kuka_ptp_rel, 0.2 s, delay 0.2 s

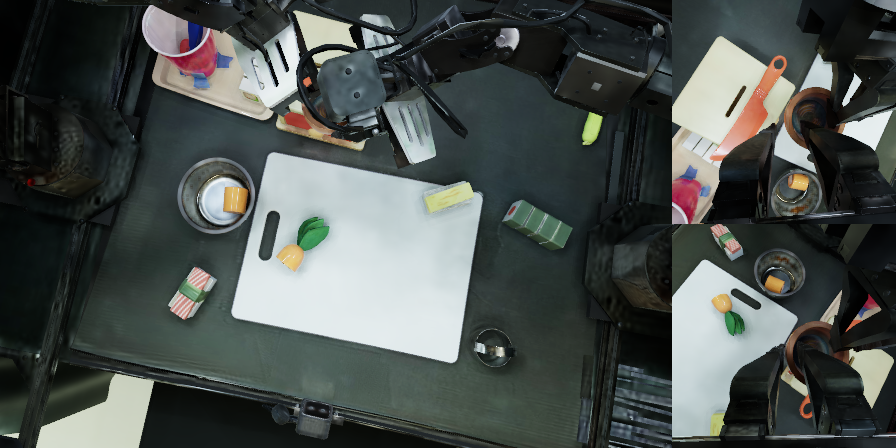R joints -17 8 1 30 49 -63, 68 45 213, -22 61 -76, 85 50 16, 11. L joints 18 -10 17 -3 53 -15, 115 83 220, 10 -49 -87, -85 -49 18, 24. Camera -107 12 704, 12 2 -99, 19 -98 0

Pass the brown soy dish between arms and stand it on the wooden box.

R: PTP_REL {A1 -3.56, A2 2.87, A3 -2.50, A4 3.38, A5 3.14, A6 -7.31}
R: GRIP(0.0)
L: PTP_REL {A1 -5.72, A2 -6.54, A3 3.80, A4 3.30, A5 2.66, A6 -6.66}
L: GRIP(24.0)
